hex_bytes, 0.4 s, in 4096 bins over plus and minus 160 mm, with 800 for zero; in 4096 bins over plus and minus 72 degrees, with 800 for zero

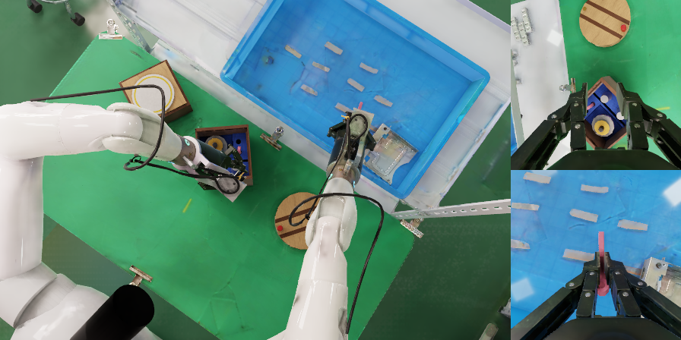R 251 1204 328, 28 66 70, 94 -4 -33, 6. L -43 1208 183, 42 91 -6, -63 24 -74, 36. Camera 1539, 0 99 16, 100 0 0

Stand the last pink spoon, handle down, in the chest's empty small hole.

96F7EE66582D820832FFF8008008008008008009C9
